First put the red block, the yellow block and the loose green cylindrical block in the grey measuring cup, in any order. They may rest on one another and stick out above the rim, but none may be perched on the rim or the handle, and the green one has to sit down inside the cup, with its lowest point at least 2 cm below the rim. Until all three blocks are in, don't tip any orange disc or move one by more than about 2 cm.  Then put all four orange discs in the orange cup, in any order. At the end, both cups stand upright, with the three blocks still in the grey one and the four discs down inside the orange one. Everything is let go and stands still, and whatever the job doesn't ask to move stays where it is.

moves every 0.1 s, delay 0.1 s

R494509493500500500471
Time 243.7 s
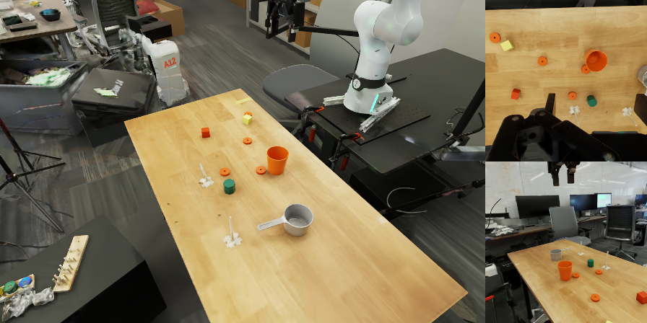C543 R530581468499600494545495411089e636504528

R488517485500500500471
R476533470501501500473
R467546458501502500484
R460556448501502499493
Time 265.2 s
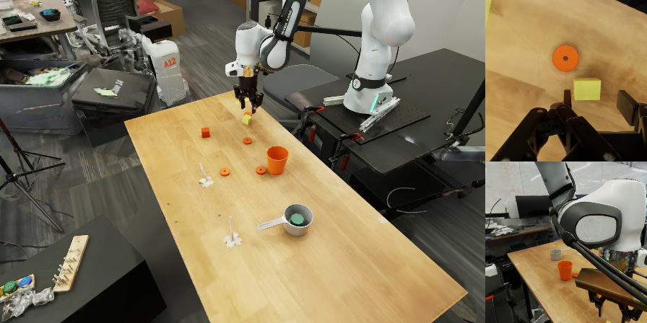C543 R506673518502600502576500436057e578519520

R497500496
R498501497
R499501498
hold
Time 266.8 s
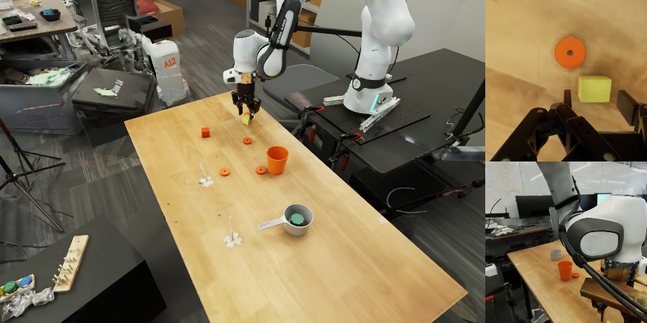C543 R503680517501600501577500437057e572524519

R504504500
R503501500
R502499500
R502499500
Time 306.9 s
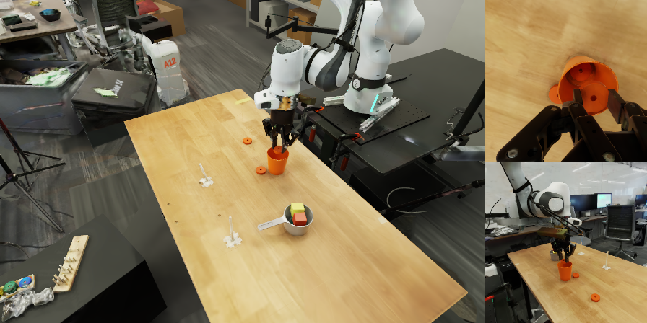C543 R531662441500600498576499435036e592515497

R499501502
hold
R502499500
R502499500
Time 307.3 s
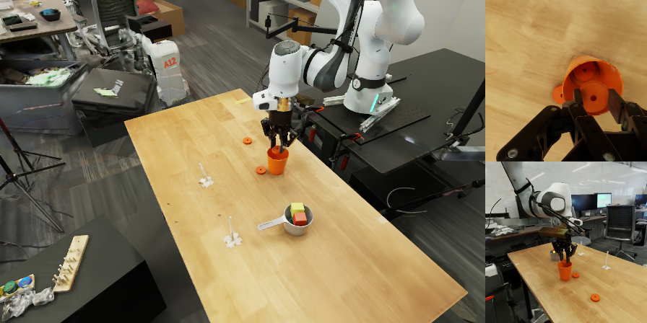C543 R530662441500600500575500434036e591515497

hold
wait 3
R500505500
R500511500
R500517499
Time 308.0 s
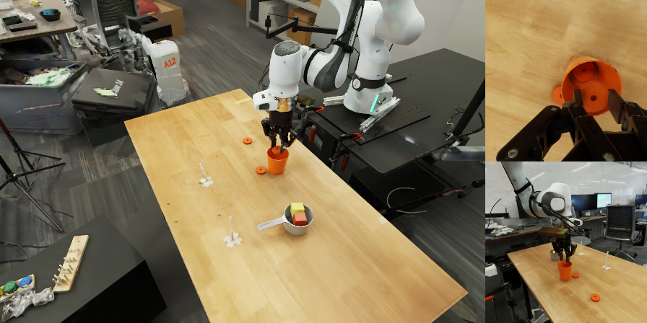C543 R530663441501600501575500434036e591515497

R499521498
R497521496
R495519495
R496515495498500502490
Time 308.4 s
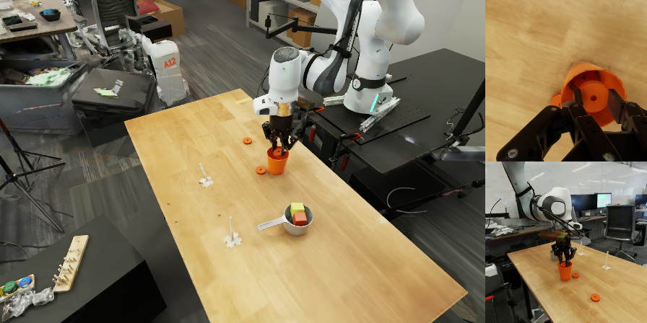C543 R531667442502600502576500434036e589517495

R497511497498500502490
R497507497498500502490
R497504496497500502490
R497503496497500503490
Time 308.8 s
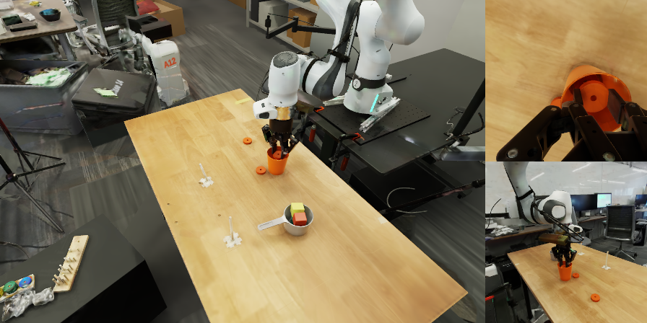C543 R532670443503600503576500434036e587518494

R497503496497500503490
R498503496498500502514
R498503497498500502505
R502494500498500502505
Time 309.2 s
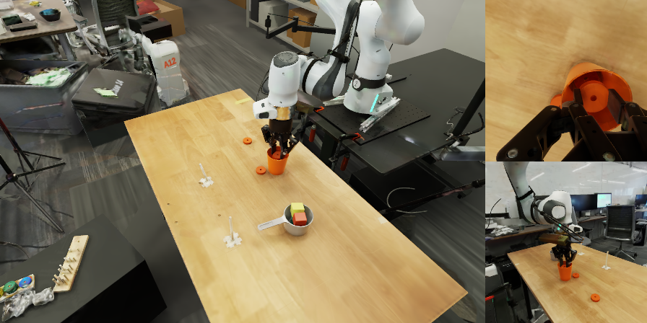C543 R531670442502600501576500435039e587518494

R505485503
R506470504
R506456505
R495453522
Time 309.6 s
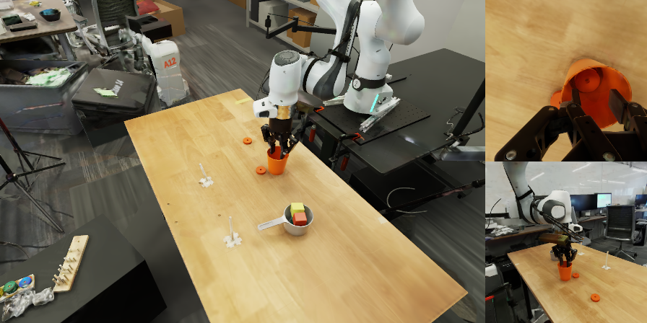C543 R530668441500600500576500435040e588518495

R486456541
R474468561501500498519
R466479574501500497519
R464491577500500496517
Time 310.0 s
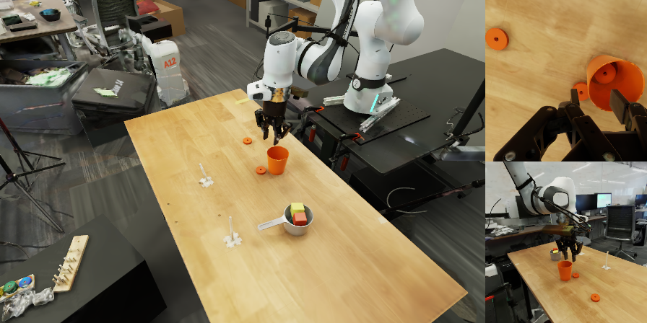C543 R522658451497600500575502434047e593513501

R464498574499499496507
R469510564499499496500
R473521554499498496500
R479534536499498497500
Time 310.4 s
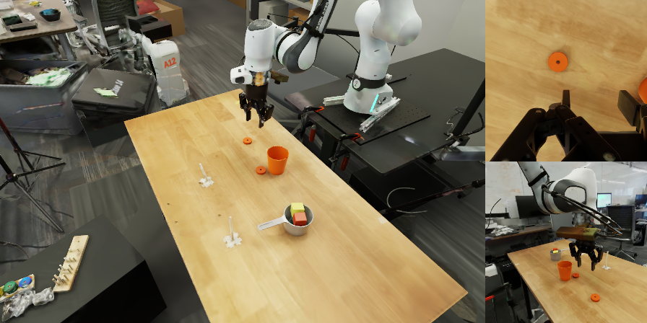C543 R510658474498600502574503433059e589513507

R482544522498498498500
R487546509497498498500
R491544502497499498500
R493534498
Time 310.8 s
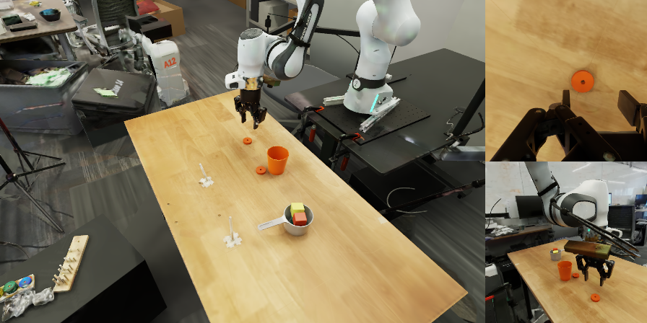C543 R507669483500600502575502434059e581518507

R493525496
R494514495
R494506496
R495501496
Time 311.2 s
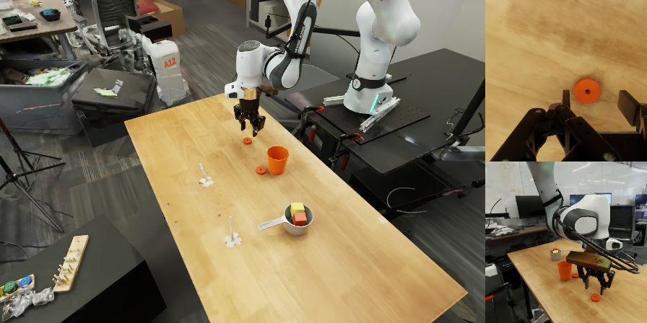C543 R506677484501600502575501434059e575523506

R495498496
R496498496
R497499497
R498499497
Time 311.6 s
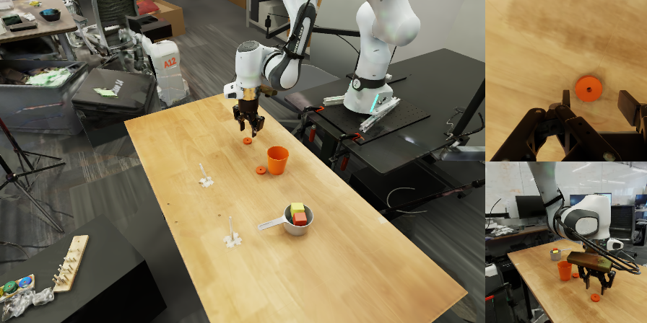C543 R505677483500600502575501434059e575523506

R499500498
hold
hold
hold
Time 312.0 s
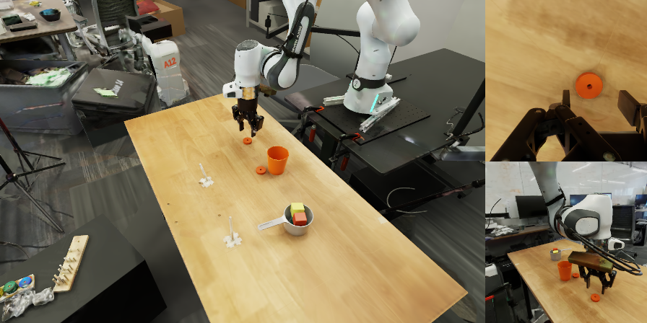C543 R505677483500600500575500434059e574523506

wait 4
R500506500
R498512500
R497517500
R495521499
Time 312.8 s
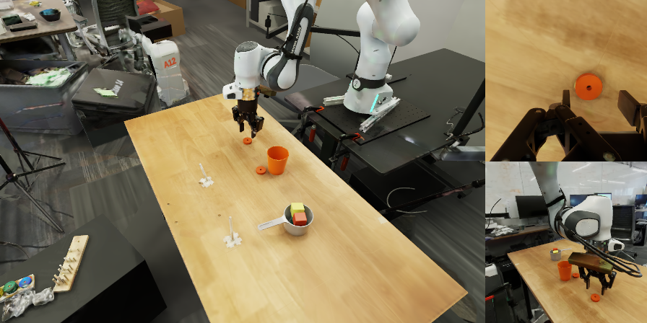C543 R505678483501600500575499434059e573524506

R494520499
R493518499
R497513500
R501509501
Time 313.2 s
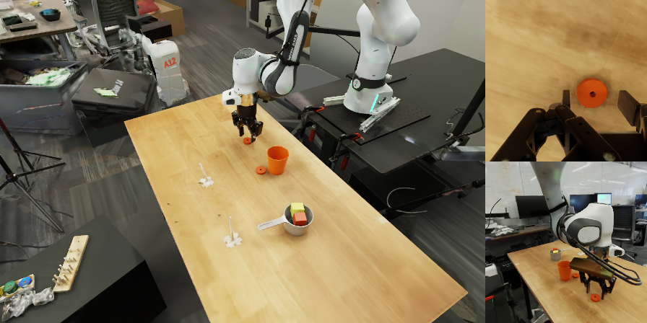C543 R504684483503600500575498434059e570528505

R501505501
hold
hold
hold
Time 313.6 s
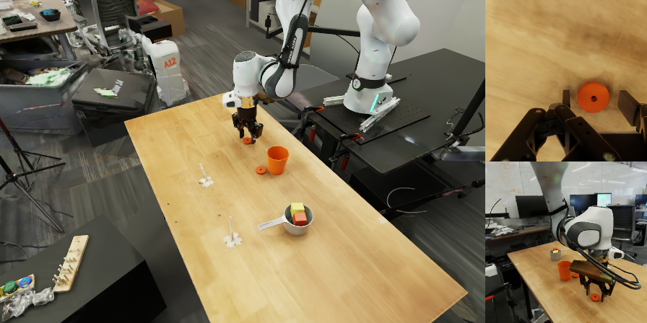C543 R505686483503600500575498434059e569529504

hold
hold
R502500501500500501460
R503500501500500501460
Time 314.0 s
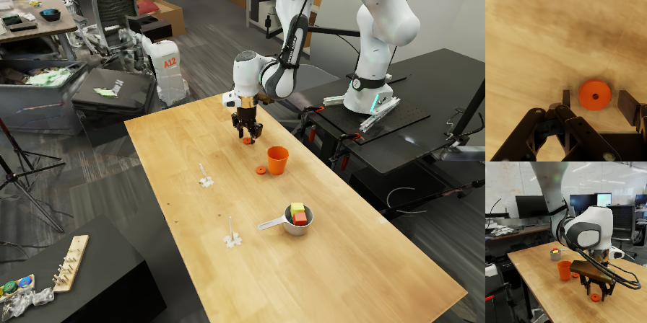C543 R504686483501600500575499434058e569529504

R502499501500500501460
R501499501501500500460
R504490501501500500464
R507481502501500500465
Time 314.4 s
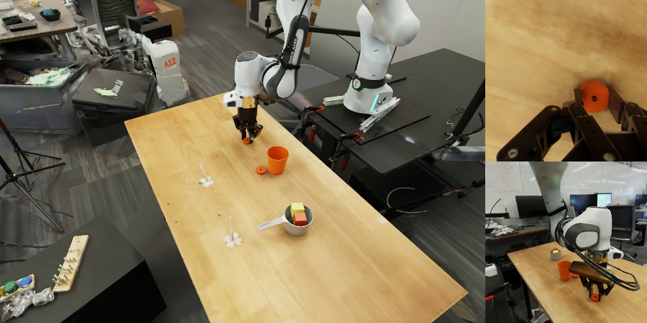C543 R505686483500600500575499434035e569529505

R508463501501500500465
R508446499501500500465
R515428487
R523416475
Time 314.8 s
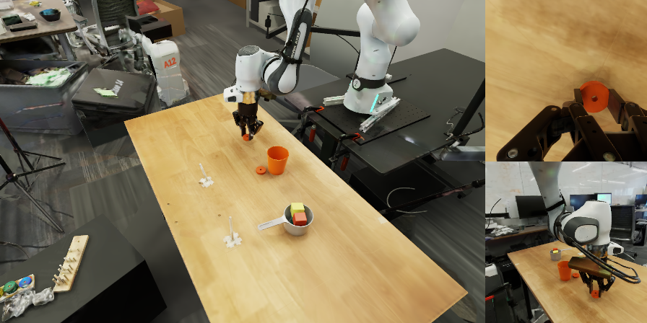C543 R504679482499600499575500434035e574525505

R537424454
R548437439
R554461432
R555480432502501498490
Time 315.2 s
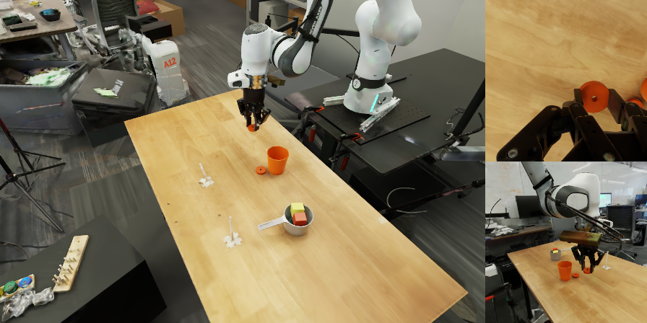C543 R511659468499600498576500435035e588515506

R549494441503501498490
R542500450503501498490
R531505463503502499490
R523510471503502499490
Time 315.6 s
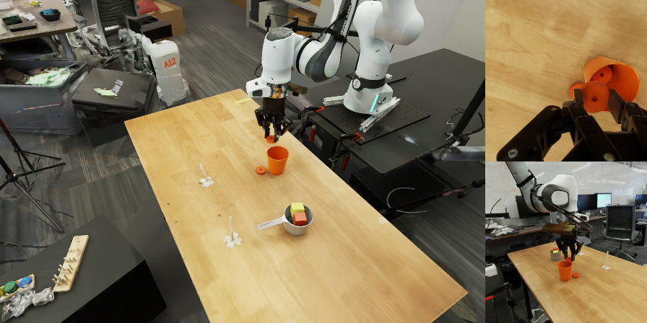C543 R526657447500600497576498435035e594512501

R512515484503502500490
R504519493503501500490
R498515497
R495510499
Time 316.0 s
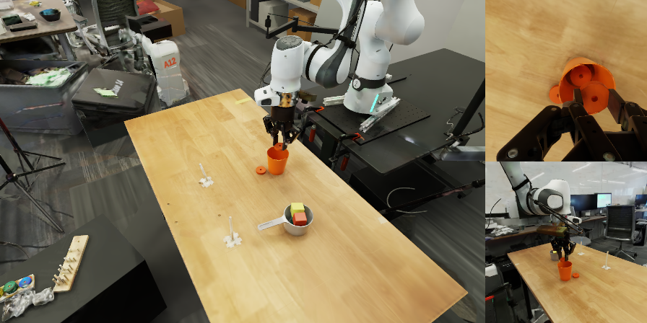C543 R532660442501600498576498435035e594513498

R494504498
R493501498
R493500498
R493500498
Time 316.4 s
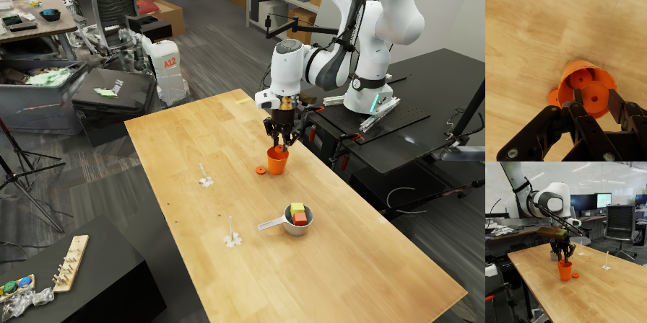C543 R532662442502600499576498435035e593514498

R494500498
R496501499
R498502500
hold
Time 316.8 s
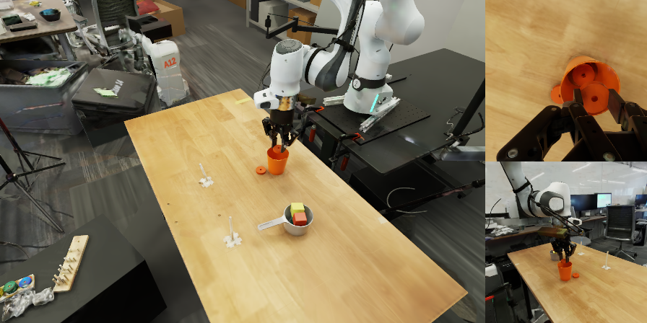C543 R531662441500600499576499434035e592515497

hold
hold
R502499500
R501498500
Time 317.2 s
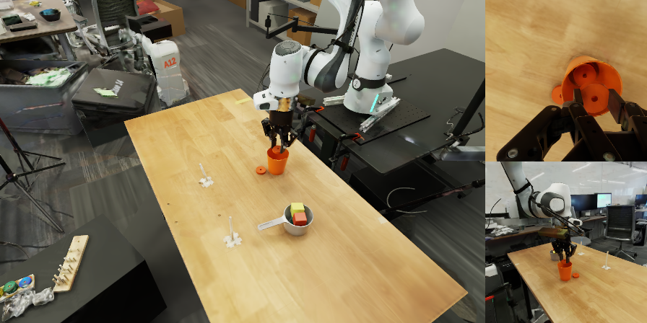C543 R530663441500600500575500434035e592515497

R501498501
R501498501
R501499502
R501499501
R501498501
hold
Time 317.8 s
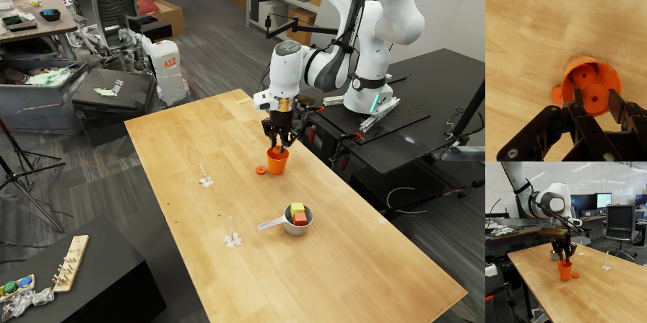C543 R531663441500600500575500434035e592515497

hold
R500504500
R500510500
R499515499
R499520499
R497521498
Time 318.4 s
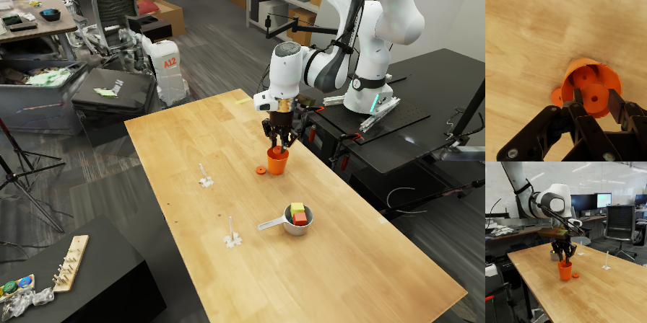C543 R531664442501600501575500434035e591515496

R495520496
R495516496
R497513496
R497510496
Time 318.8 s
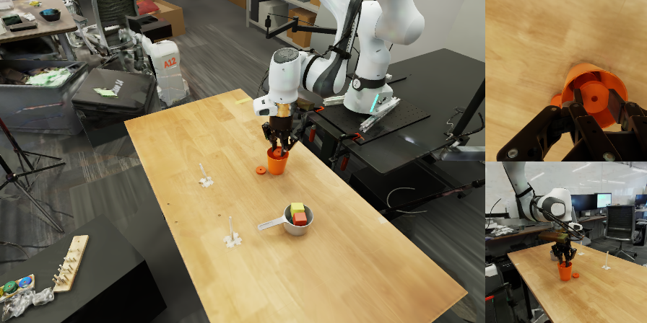C543 R531668443502600502576499434035e589517495

R497507496
R497506496
R496506496
R496506496498500502514
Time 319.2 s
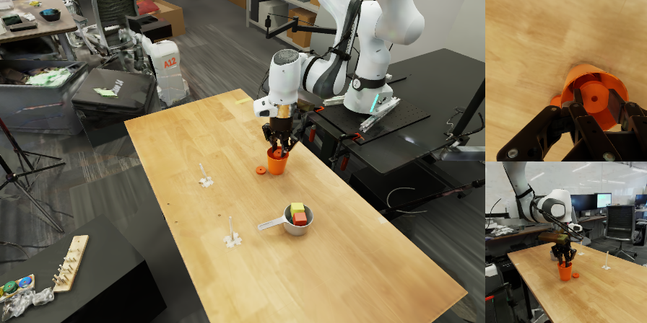C543 R532668442502600502576499434035e588518494

R496506496498500502505
R500497499499500502505
R504488503
R505473503
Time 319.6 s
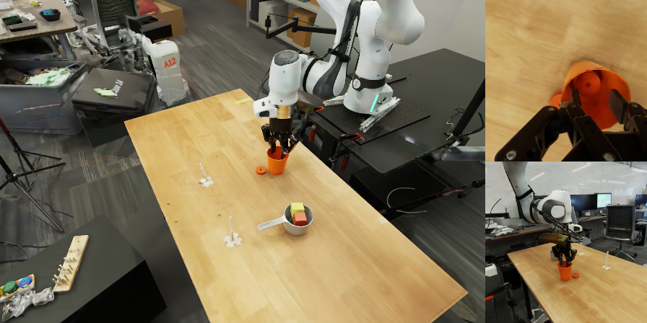C543 R531669442501600501576500434040e588518494

R505460504
R485459503504512496500
R468462502508525491500
R453481498510536485519
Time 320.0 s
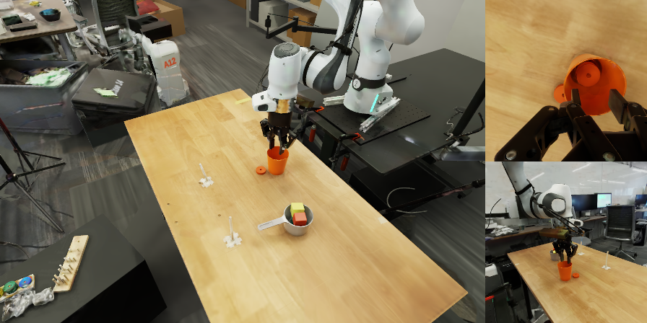C543 R528662441501600502572501430040e590516496

R445500492510543482519
R456529488508544479517
R468552486506543478507
R487560487504534481500
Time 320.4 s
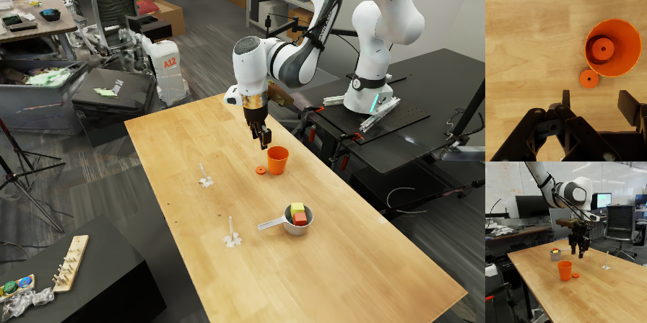C543 R514659442516598508538502407060e583523492

R500556489502525484500
R507540490500515489500
R509523490498509492500
R507507490498505495500
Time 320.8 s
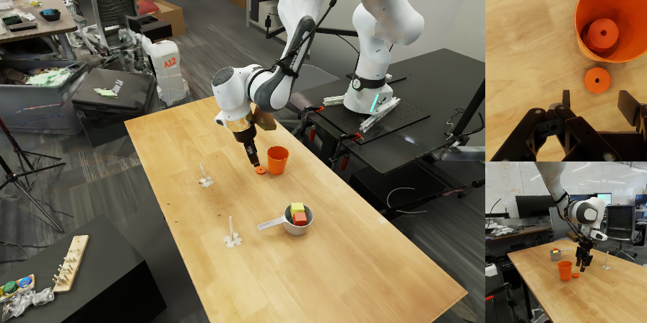C543 R512677442529595507515503401059e571536487

R505497490497503496500
R504494491497503496500
R505494491497502496500
R506495492497502496500
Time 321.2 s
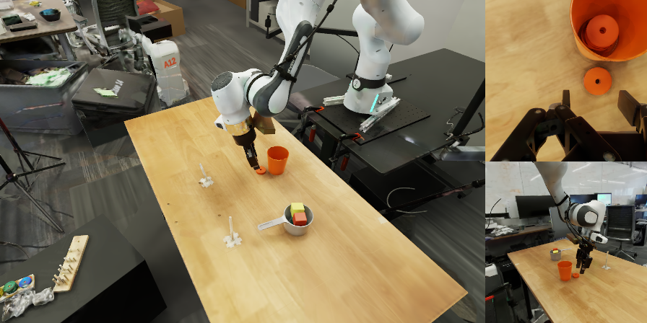C543 R512679442530595507513503401059e570538486

R507495492497502496500
R507495494497501496500
R505496496498500497500
R502497499
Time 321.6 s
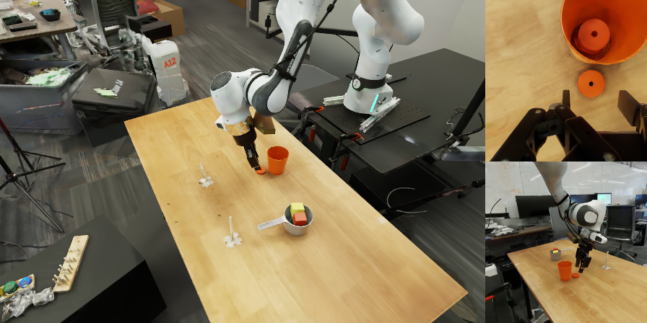C543 R513678440532595505511501401059e570538486

hold
hold
hold
hold
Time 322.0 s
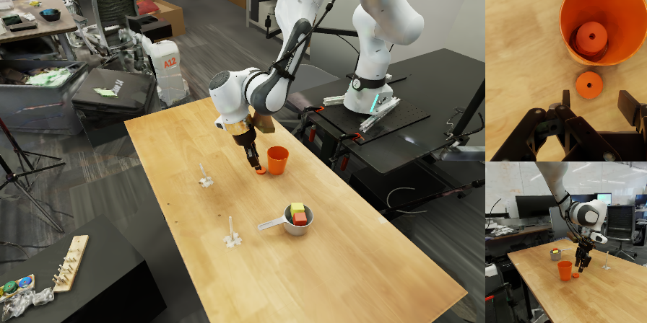C543 R513677440533594504511500401059e569538486

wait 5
R502506500
R503512499
R504517499
R504522498
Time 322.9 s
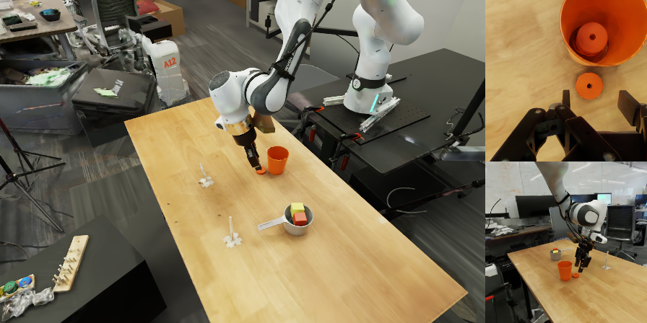C543 R514678440534594504511500401059e569538486

R502522498
R500521497
R500518498
R502514499
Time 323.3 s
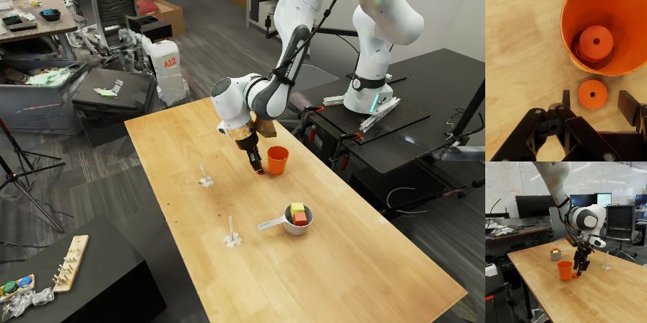C543 R516682440535593505512501401059e568540486

R501510499
R500507499
R499506499
R499506499
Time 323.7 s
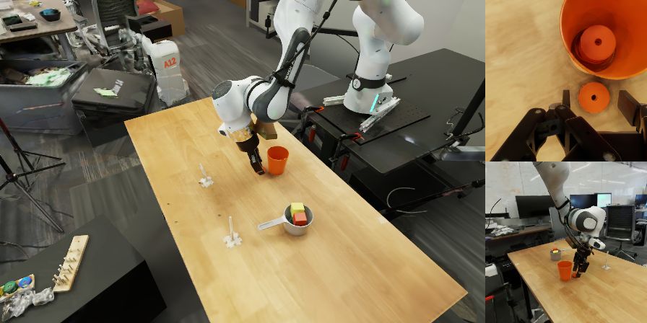C543 R516684440535593505512501401059e568541485

R500505499
R500503500
R500502500500500500460
R499501500500500500460
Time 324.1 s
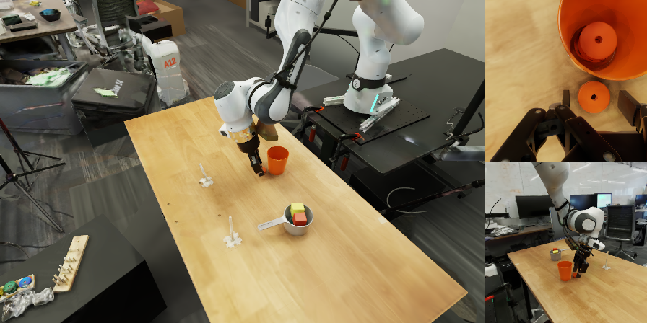C543 R516685440534594504511500401058e568541485

R499500501500500500460
R499500501500500500460
R498489502500500500464
R497479504500500500465
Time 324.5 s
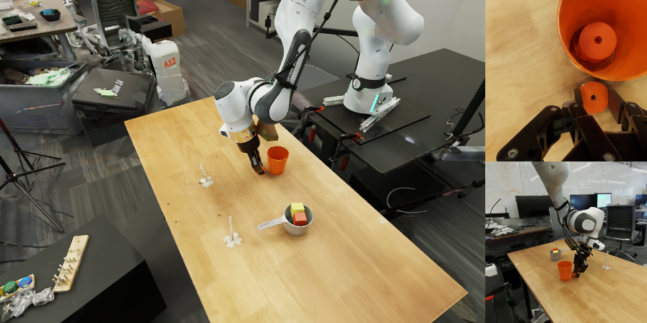C543 R516685440533594504511500401036e568541485

R490460503500500500465
R485443503
R490421503500496502490
R495406503500492506490
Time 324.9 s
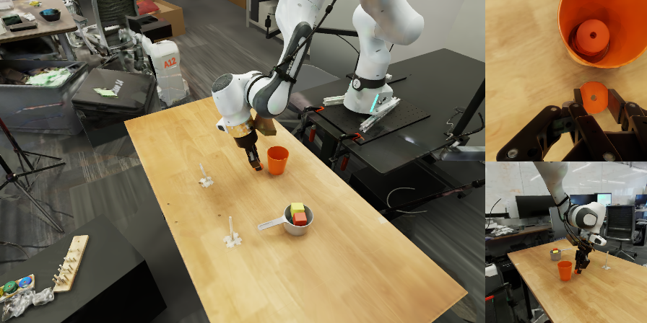C543 R513678439532595503511499401036e570537487

R509399506500486510490
R522398511500482514490
R548426517500481515490
R566454520499481516490
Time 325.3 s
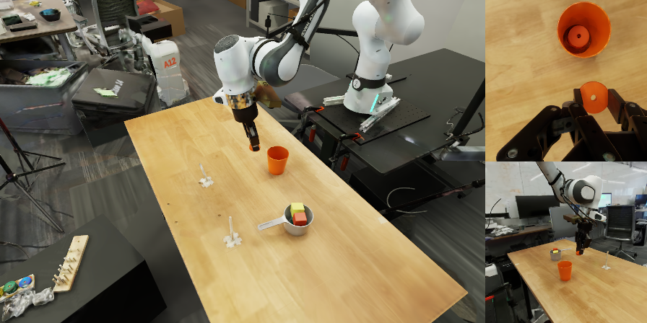C543 R511651436521598502523497403036e582524492

R563497522499483515490
R553528521499484514490
R534541519499487511490
R518543515499490508490
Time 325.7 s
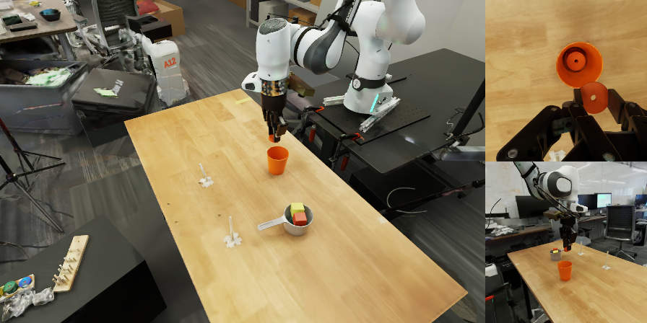C543 R527649438507600501539498408036e596512498

R507533510499493506490
R500524505500495504490
R497514502501496503490
R496506500501497502490
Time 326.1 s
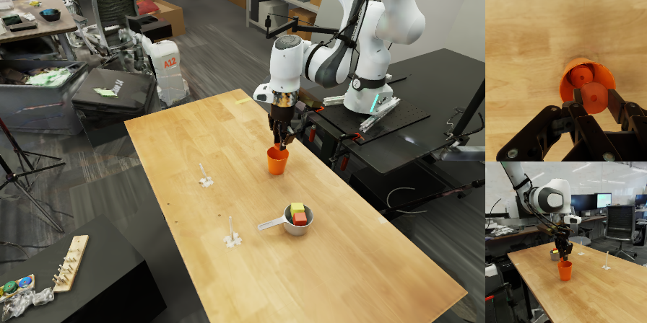C543 R532659441502600499544498410036e595513497

R496501500501498502490
R496499500
R496499500
R497499500
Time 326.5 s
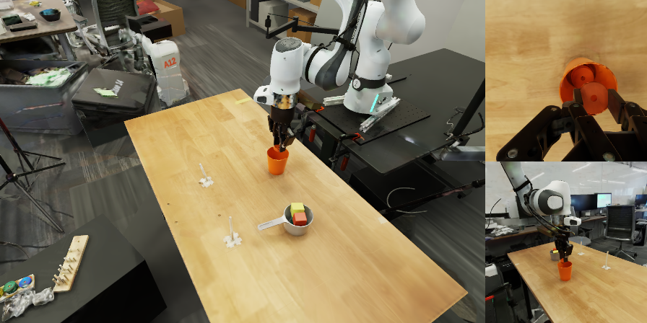C543 R531661441501600499544499410036e594514496

R497499500
R497499500
R498500500
hold
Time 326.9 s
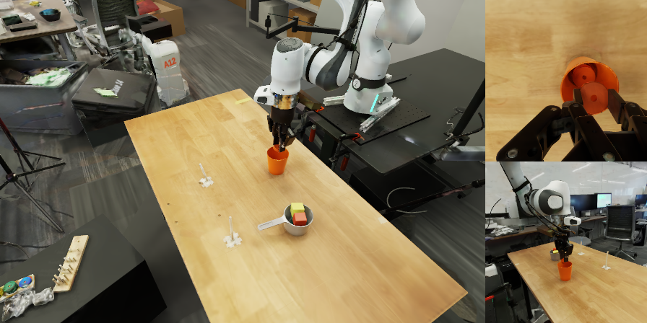C543 R531660442500600500546500411036e594514496

hold
hold
hold
hold
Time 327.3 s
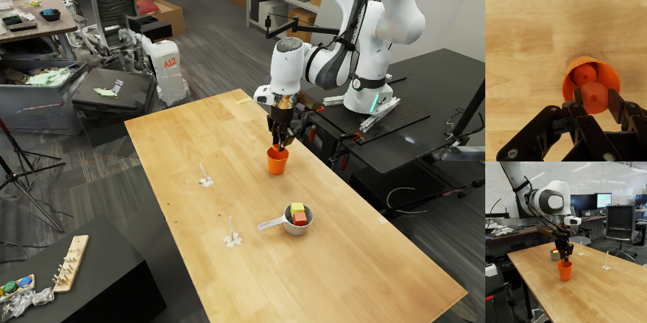C543 R531660442500600500546500411036e594514497

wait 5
R499506500
R499513499
R498518498
R497521498
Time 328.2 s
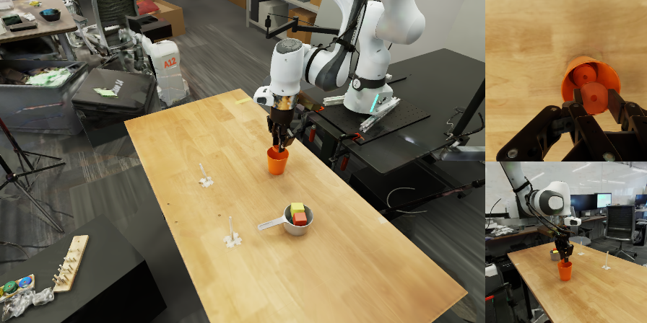C543 R531662442500600500545500411036e593515496

R497520498
R497518498
R498513499
R500508501
